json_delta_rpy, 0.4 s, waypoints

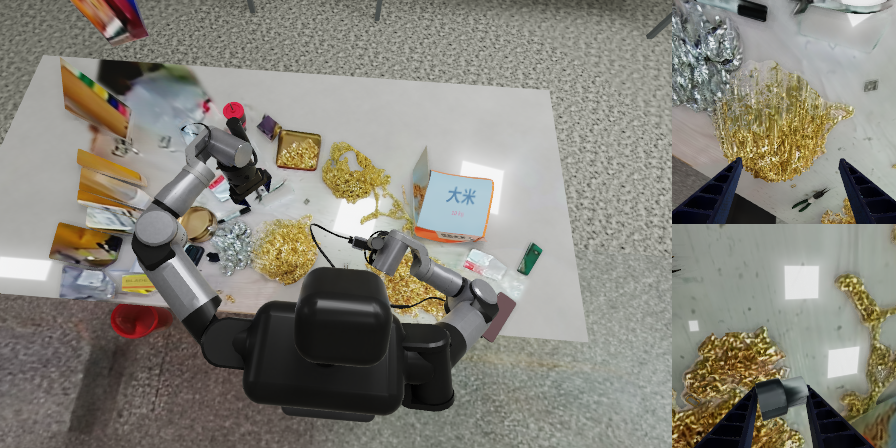R 335 -155 95, 27 8 -96, 95 -19 25, 38. L 435 274 242, -5 -5 -100, 71 -70 0, 75. Camera 58 -12 1209, 30 2 -95, 8 -100 1

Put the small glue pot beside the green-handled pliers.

{"right": {"position": {"x": 2.0, "y": 70.9, "z": -27.4}, "rotation": {"roll": -5.2, "pitch": 4.6, "yaw": 13.3}, "grip": 0.00}, "left": {"position": {"x": -0.2, "y": 0.2, "z": -0.2}}}
